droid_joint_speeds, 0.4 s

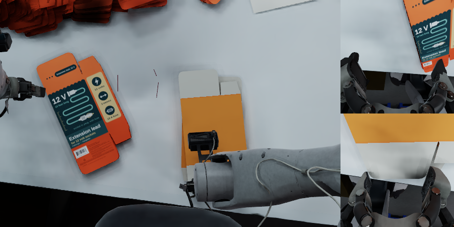R joints 4 -74 -50 -104 66 43 0, 253 -89 29, 0 3 -100, 20 -98 -2, 92. L joints -30 -42 68 -91 -52 16 -30, 399 376 138, 7 -5 -100, 20 -98 6, 112. Camera 193 -2 1316, 17 2 -98, 13 -99 0

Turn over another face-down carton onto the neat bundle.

[0.32, 0.22, -0.34, -0.50, -0.59, -0.59, -0.48, 0.32, -0.11, 0.10, -0.29, 0.10, -0.62, 0.21, -0.78, 0.06]
